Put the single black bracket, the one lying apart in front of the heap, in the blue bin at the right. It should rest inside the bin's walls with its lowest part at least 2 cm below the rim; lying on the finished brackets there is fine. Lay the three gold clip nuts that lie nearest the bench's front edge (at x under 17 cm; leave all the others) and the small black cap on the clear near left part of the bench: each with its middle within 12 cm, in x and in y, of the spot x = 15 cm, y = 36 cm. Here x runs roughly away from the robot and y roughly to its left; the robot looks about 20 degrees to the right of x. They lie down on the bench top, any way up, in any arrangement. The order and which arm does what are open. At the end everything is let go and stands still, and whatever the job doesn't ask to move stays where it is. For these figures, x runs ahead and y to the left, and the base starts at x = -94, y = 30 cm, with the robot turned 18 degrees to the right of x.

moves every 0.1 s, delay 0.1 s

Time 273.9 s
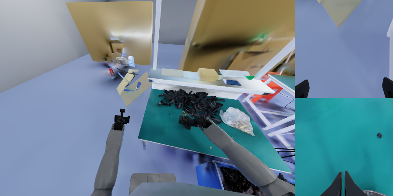C547 R574681339451577540534475591004e638630216 L440686360489562578599516501089e451655209 E500547

R494505507
R493508508
R494508509
R496508509
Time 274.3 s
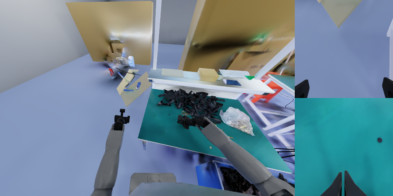C547 R571682342450577540534475591003e636632218 L440686360489562578599516501089e451655209 E500547

R496509509
R498507506499500499527
R502505502499500499527
R502501501500501500517
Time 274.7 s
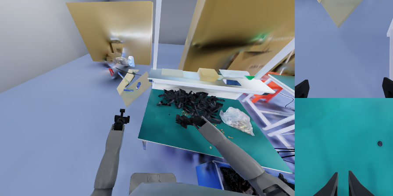C547 R569685344450577540534475591013e634633221 L440686360489562578599516501089e451655209 E500547

R500498501
hold
R500498501
R500498501
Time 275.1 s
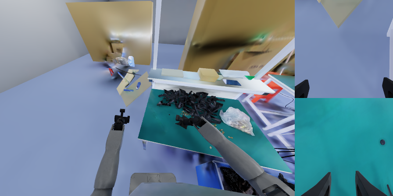C547 R570686344450578539534476591029e634633221 L440686360489562578599516501089e451655209 E500547

R507488496500500500513
R513479491500500500513
R522475487500500500520
R528477485499500499514
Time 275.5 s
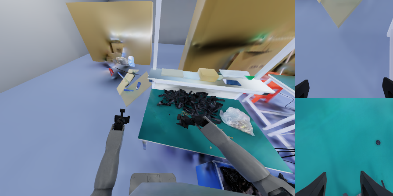C547 R572680342450577540535475590044e637631219 L440686360489562578599516501089e451655209 E500547

R531486485497499499508
R533494487497499500500
R534498491497500500500
R530501491497500500500
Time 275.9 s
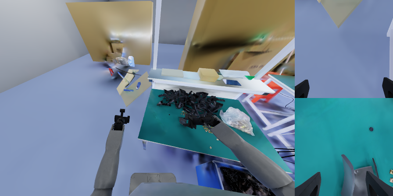C547 R584673338450577538535477591055e645625214 L440686360489562578599516501089e451655209 E500547

R523501493
R513501495
R510501496498499500500
R510500496
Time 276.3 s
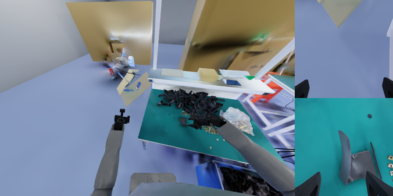C547 R592673336450578537535479592055e649621212 L440686360489562578599516501089e451655209 E500547

R513499498499500501500
R512499498
R509501496
R507501496498499500500
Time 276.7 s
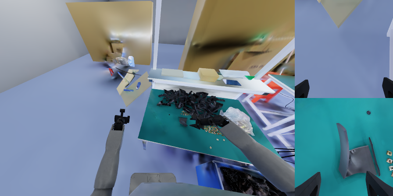C547 R596673336449578536535480592055e650619211 L440686360489562578599516501089e451655209 E500547

R508501497
R509499499
R506499499
R503500498
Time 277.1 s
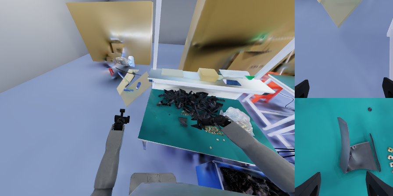C547 R599672335449578535534481592055e651618211 L440686360489562578599516501089e451655209 E500547

R500502498
R500501498
hold
hold
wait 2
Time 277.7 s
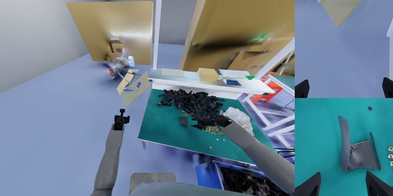C547 R599673335449579535534482592055e651618211 L440686360489562578599516501089e451655209 E500547

hold
R502501506495495501500
R502502509492492502500
R505496517494493501500
R505492521495491502500
R503495517494490502500
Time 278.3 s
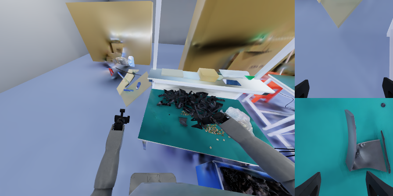C547 R600675335444581520524493597055e651618219 L440686360489562578599516501089e451655209 E500547

R502498515494493502500
R500498515494492502500
R497501513492488502500
R491510516495492501500
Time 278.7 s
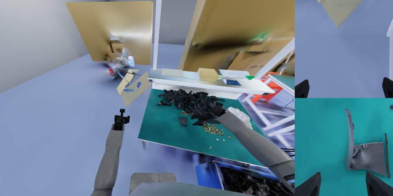C547 R602676338441580502511505599055e648618230 L440686360489562578599516501089e451655209 E500547

R485516519
R478521511
R476527502
R476527499
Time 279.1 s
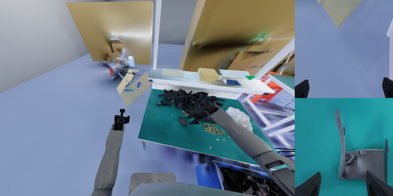C547 R597682343440580498506508600055e642622238 L440686360489562578599516501089e451655209 E500547

R478525500
R483519500
R487513500
R493506501500500501495
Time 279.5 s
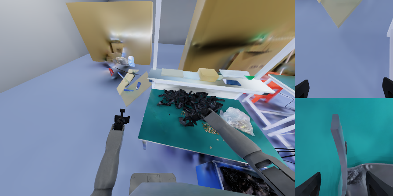C547 R590691342440580497506508599055e637626239 L440686360489562578599516501089e451655209 E500547

R497502502500500500495
R499500502500500500492
R498499501501500500492
R499499501501500500492
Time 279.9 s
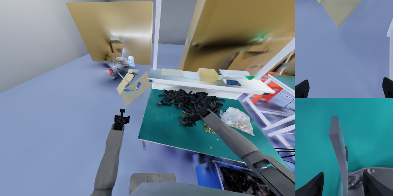C547 R589693342439579497506508599045e636627239 L440686360489562578599516501089e451655209 E500547

R499500501500500500492
R499499502500500500492
R499500501500500500492
R500500501501500500492
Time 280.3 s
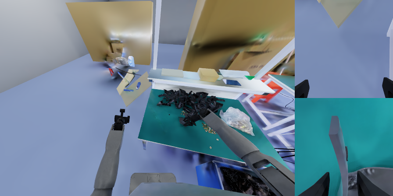C547 R589693342439579497506508599032e636627239 L440686360489562578599516501089e451655209 E500547

R500500500500500500492
R500500500500500500492
R500500500500500500492
R500500500500500500492
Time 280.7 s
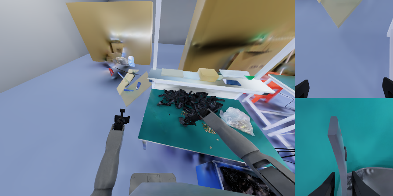C547 R589693343439579497506508600019e636627239 L440686360489562578599516501089e451655209 E500547

R500500500500500500493
R500500499500500500494
R500500500500500500495
R500499500500500500495
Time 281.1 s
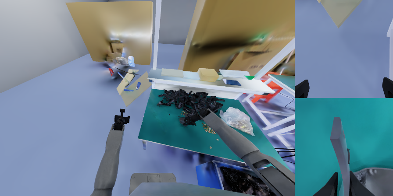C547 R589693343439580497506508600013e636627239 L440686360489562578599516501089e451655209 E500547

R500488499500500500506
R501478498
R503465492
R512459488
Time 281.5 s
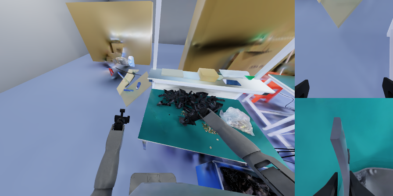C547 R587688342439579497505508600013e638626238 L440686360489562578599516501089e451655209 E500547

R511474490
R506494494
R501502498
R497503497
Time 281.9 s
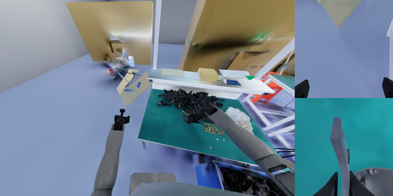C547 R592678340440580498506507600013e643622235 L440686360489562578599516501089e451655209 E500547

R498500499
hold
hold
R505500489500503500500
R511500479500505500500
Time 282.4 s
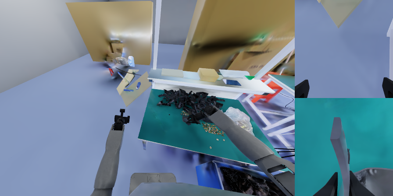C547 R591679339439580498507507600013e644622233 L440686360489562578599516501089e451655209 E500547

R517502468499506500500
R523503466499507499500
R521502467499506499500
R512503476499503499500
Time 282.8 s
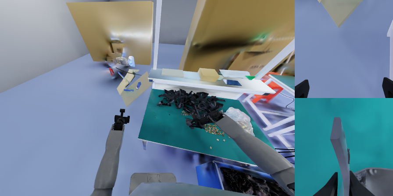C547 R596678329439579504515507599013e649619222 L440686360489562578599516501089e451655209 E500547

R511503477499503499500
R509499487500504500500
R508499480500504500500
R510501484500503499500
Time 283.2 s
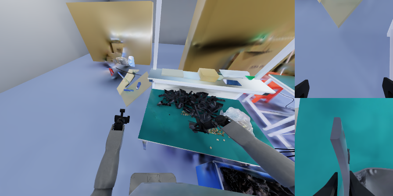C547 R600679321439579507521507598013e654615213 L440686360489562578599516501089e451655209 E500547

R511500479499503500500
R509500484
R510501480500503500500
R509501485500503500500
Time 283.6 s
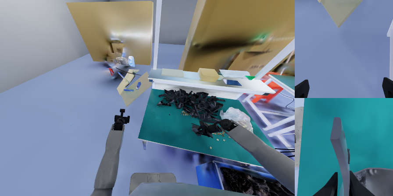C547 R604679315440579509525508597013e657611206 L440686360489562578599516501089e451655209 E500547

R510501480499504500500
R509501482499503499500
R509500479499503499500
R508500483500503500500
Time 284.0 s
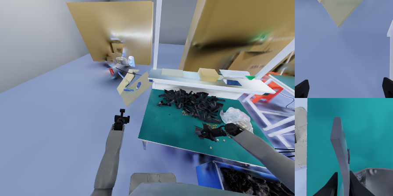C547 R608678309440579512530508595013e659607199 L440686360489562578599516501089e451655209 E500547

R509501480500504500500
R508502482499503500500
R508502478499503500500
R508501483500503500500
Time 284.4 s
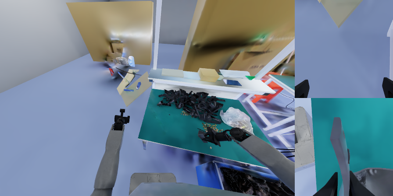C547 R611678303441580515535508593013e660603192 L440686360489562578599516501089e451655209 E500547

R511500477500505500500
R514502469499506500500
R517502462499507501500
R518504457499508501500e482500449
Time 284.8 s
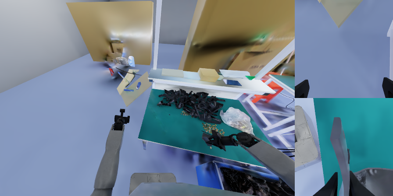C547 R616677296443580519540506591013e660600183 L440686360489562578599516501089e451655209 E500547

R519504455499509501500e474506444
R519504454499509501500e468511443
R517505454498509501500e465511447
R516504458499508501500e464511453
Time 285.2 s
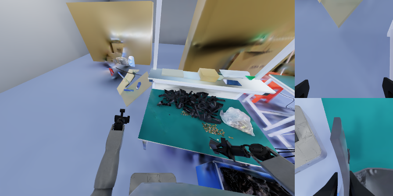C547 R624677283445580525549507587013e652601166 L440686360489562578599516501089e451655209 E500547

R516503463500508501500
R515504465500508501500
R515506464499508501500e461513466
R517506467500508500500e455520470
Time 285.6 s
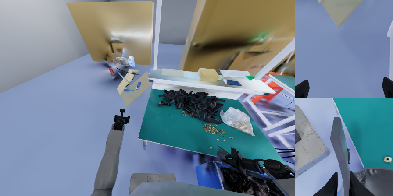C547 R631679268448580530558508581013e640604150 L440686360489562578599516501089e451655209 E500547

R517506469501509501500e451522472
R517509465500509501500e453518474
R518512464500509501500e456515477
R517513467501509501500
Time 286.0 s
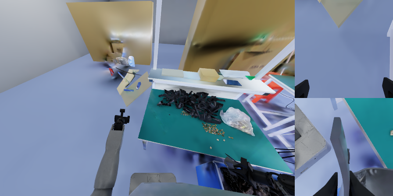C547 R638681256451580535566508575013e625609141 L440686360489562578599516501089e451655209 E500547

R515514470500509501500
R515515470500508500500e463515491
R518514472500508500500e459521496
R516518474501509501500e458524499
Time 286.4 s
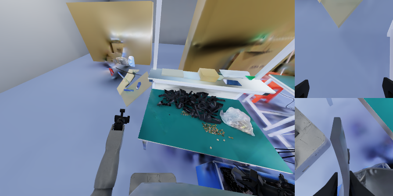C547 R645686244455580539573507568013e613612135 L440686360489562578599516501089e451655209 E500547

R511522474501509501500
R511521475501508501500
R515519475500508500500e471518506
R518520475500507499500e469523511
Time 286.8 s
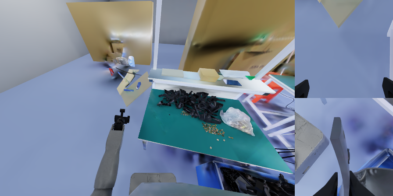C547 R650695233459580544580508559013e601619135 L440686360489562578599516501089e451655209 E500547

R513522480502508500500
R507525480501507502500
R512522476500507501500e479518514
R517521476501508500500e478521517
